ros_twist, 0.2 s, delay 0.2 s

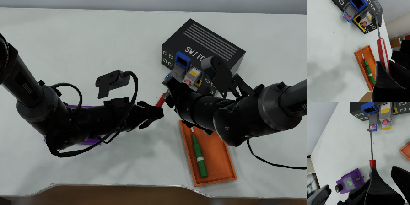R 302 -53 159, 56 35 -75, -45 -63 -63, 33. L 286 -10 136, 38 -75 -55, -24 -65 72, 13. Camera 1 0 707, 48 -1 -88, 0 -100 1

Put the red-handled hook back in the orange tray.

right_twist: {linear: {x: 0.036, y: 0.031, z: -0.025}, angular: {x: 0.02, y: -0.11, z: 0.04}}
right_gripper: {position: 0.034}
left_twist: {linear: {x: 0.003, y: 0.001, z: -0.001}, angular: {x: 0.02, y: 0.01, z: -0.02}}
left_gripper: {position: 0.000}
